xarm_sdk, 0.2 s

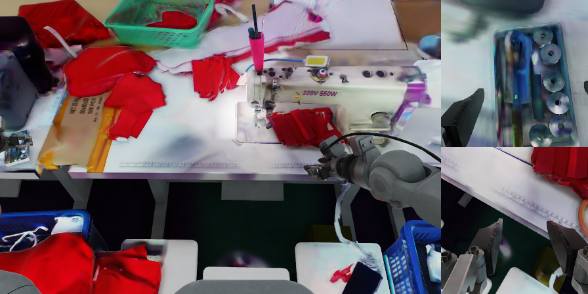R 545 -207 122, 53 31 -79, 50 -86 0, 47. L 665 691 12, 46 15 -88, 30 -95 0, 92. Camera 14 12 990, 56 3 -83, 2 -100 -2
right.set_servo_cartesian([545.4, -207.1, 122.3, 179.7, -38.1, 30.3])
right.set_gripper_position(395)
left.set_servo_cartesian([664.6, 690.7, 12.2, -179.7, -29.0, 17.5])
left.set_gripper_position(778)

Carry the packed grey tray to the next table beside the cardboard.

right.set_servo_cartesian([545.4, -207.1, 122.3, 179.7, -38.1, 30.4])
right.set_gripper_position(392)
left.set_servo_cartesian([653.3, 687.2, 63.1, -179.8, -29.7, 17.7])
left.set_gripper_position(781)
